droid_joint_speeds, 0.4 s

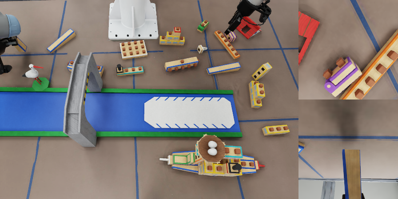R joints 49 -89 106 -157 150 -15, 188 -545 105, -86 6 -50, -3 -100 -7, 23. L joints 0 -51 -118 -160 -91 -150, 125 491 64, -4 -22 -97, 86 -51 8, 80. Camera 845 -9 791, -42 7 -91, 8 100 5

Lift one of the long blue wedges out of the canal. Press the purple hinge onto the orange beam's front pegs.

[0.00, 0.00, 0.00, 0.00, 0.00, 0.00, 1.00, 0.50, 0.15, 0.20, -0.58, 0.67, -1.13, 0.04]
